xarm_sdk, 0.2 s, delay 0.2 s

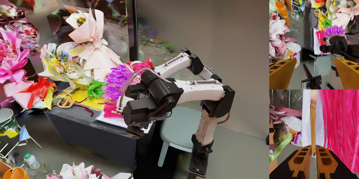R 346 169 80, 19 18 -97, 19 -97 -14, 7. L 288 352 320, 56 -35 -75, 1 -90 43, 94. Camera 99 824 931, 27 -68 -68, -93 -36 -1
right.set_servo_cartesian([345.7, 169.2, 80.4, -171.6, -12.3, 9.1])
right.set_gripper_position(64)
left.set_servo_cartesian([287.6, 351.5, 319.6, 150.1, -30.3, 16.8])
left.set_gripper_position(850)

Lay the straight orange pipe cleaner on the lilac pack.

right.set_servo_cartesian([345.1, 170.4, 65.2, -171.3, -9.7, 9.2])
right.set_gripper_position(0)
left.set_servo_cartesian([287.6, 351.2, 319.7, 150.1, -30.4, 16.7])
